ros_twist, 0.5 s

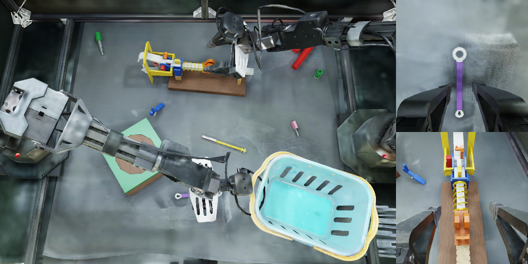R 214 -12 120, 8 85 -53, 100 -9 1, 61. L -137 3 16, -2 -1 -100, -99 -12 2, 29. Camera -248 -5 862, 32 2 -95, 2 -100 -2

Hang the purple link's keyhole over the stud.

right_twist: {linear: {x: 0.000, y: 0.000, z: 0.000}, angular: {x: 0.00, y: 0.00, z: 0.00}}
right_gripper: {position: 0.062}
left_twist: {linear: {x: -0.005, y: -0.003, z: 0.009}, angular: {x: 0.00, y: 0.00, z: 0.00}}
left_gripper: {position: 0.030}
